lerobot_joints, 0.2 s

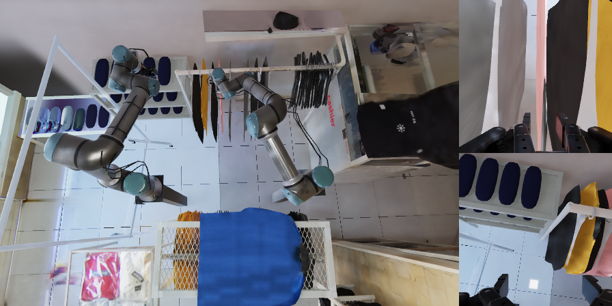R joints 253 -85 100 -117 -90 155, -584 -440 260, -20 6 -98, -14 99 9, 88. L joints -60 -21 52 -139 -100 28, -747 -45 -89, -35 0 -94, 1 -100 -1, 34. Camera 200 -12 1492, -26 1 -96, 4 100 0
{"right_j1.pos": 253.1, "right_j2.pos": -84.8, "right_j3.pos": 100.3, "right_j4.pos": -117.4, "right_j5.pos": -90.1, "right_j6.pos": 154.7, "right_grip.pos": 100, "left_j1.pos": -60.2, "left_j2.pos": -20.9, "left_j3.pos": 51.7, "left_j4.pos": -138.7, "left_j5.pos": -100.0, "left_j6.pos": 27.6, "left_grip.pos": 39}

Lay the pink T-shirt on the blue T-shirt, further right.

{"right_j1.pos": 253.1, "right_j2.pos": -84.8, "right_j3.pos": 100.3, "right_j4.pos": -117.4, "right_j5.pos": -90.1, "right_j6.pos": 154.7, "right_grip.pos": 100, "left_j1.pos": -60.5, "left_j2.pos": -20.5, "left_j3.pos": 51.1, "left_j4.pos": -138.2, "left_j5.pos": -99.5, "left_j6.pos": 27.5, "left_grip.pos": 38}
